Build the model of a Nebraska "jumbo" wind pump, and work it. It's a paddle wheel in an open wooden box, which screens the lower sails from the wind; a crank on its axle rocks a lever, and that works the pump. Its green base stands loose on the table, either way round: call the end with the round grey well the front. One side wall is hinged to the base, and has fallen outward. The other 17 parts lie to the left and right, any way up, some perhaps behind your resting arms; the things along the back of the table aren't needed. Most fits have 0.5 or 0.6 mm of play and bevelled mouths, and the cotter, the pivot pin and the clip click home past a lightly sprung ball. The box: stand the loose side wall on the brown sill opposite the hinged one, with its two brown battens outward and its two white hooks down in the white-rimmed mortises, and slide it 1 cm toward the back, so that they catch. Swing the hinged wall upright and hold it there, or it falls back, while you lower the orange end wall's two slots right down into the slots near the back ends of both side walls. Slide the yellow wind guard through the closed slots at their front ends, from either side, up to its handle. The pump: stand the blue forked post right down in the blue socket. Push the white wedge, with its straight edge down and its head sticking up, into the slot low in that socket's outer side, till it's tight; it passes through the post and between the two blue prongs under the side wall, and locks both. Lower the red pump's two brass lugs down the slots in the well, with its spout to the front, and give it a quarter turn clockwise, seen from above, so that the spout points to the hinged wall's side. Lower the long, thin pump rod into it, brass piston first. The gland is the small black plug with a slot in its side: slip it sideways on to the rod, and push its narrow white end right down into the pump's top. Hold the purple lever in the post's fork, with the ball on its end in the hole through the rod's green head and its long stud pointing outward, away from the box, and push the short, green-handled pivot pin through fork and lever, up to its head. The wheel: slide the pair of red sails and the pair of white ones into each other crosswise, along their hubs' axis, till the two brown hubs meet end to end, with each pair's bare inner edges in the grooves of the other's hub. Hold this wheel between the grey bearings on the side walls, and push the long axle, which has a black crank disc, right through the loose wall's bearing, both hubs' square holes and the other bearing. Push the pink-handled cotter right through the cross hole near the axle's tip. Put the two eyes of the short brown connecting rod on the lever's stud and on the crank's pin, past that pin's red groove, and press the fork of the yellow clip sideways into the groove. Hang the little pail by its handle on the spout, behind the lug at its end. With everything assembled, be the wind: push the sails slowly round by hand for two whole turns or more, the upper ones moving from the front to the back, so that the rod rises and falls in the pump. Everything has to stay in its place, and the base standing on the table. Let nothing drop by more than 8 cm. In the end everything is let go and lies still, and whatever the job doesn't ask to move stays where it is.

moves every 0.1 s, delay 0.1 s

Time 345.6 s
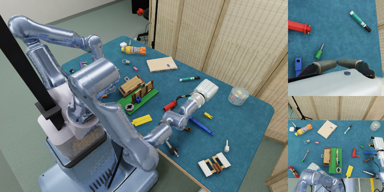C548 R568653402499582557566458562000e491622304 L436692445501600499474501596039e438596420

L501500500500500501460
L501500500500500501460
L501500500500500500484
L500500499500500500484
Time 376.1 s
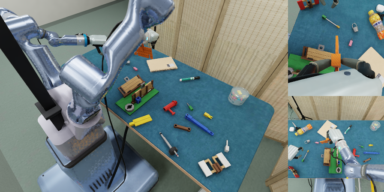C548 R495617454455580539558493581017e503536364 L437648481534593489585475546031e336578444

R517508491499515511490e503503499
R512505494500511508490e502502499
R509503496500507504490e501501500
R504502498500503501490e501501500
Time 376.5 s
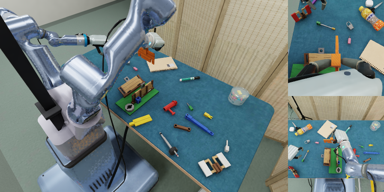C548 R499618451453576544568500573017e504537363 L437648481534593489585475546031e336578444

R502501499
hold
hold
hold
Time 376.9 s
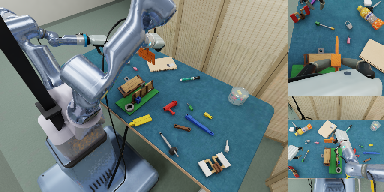C548 R499619451453576545569500572017e505539364 L437648481534593489585475546031e336578444

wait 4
R500515500
R500530500
R501533499
R502532499
R502531500
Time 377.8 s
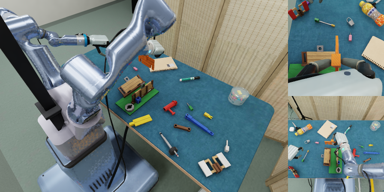C548 R499632451453576545569499572017e506548368 L437648481534593489585475546031e336578444

R501531499
R501517500
R502514500
R502514501
